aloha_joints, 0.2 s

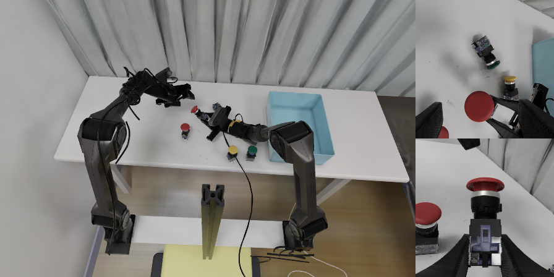R joints 25 129 -64 -42 -48 6, 432 28 97, 53 79 -30, 85 -48 23, 26. L joints -9 114 -88 -44 51 8, 457 111 179, 33 -58 -74, -2 -79 61, 66. Camera -184 7 922, 53 1 -85, 4 -100 1
[-0.149, 1.988, -1.544, -0.770, 0.888, 0.132, 0.65, 0.442, 2.245, -1.111, -0.725, -0.838, 0.111, 0.25]

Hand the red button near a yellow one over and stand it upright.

[-0.144, 1.933, -1.532, -0.812, 0.956, 0.142, 0.66, 0.440, 2.237, -1.115, -0.661, -0.948, 0.099, 0.12]
